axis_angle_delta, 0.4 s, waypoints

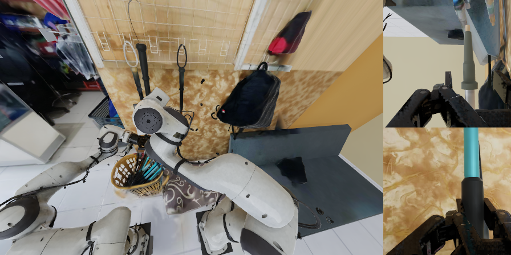R 495 80 1112, 89 14 -44, -14 99 4, 27. L 498 112 743, -22 -90 -37, 98 -21 -8, 54. Camera -30 -20 1462, 68 -18 -71, -18 -98 9

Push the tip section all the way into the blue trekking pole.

right position: 0.0 -0.1 0.0; rotation: -0.94 -0.25 -0.23 0.1; gripper: 0.0
left position: 1.5 6.5 2.6; rotation: -0.86 0.51 0.06 0.9; gripper: 5.4
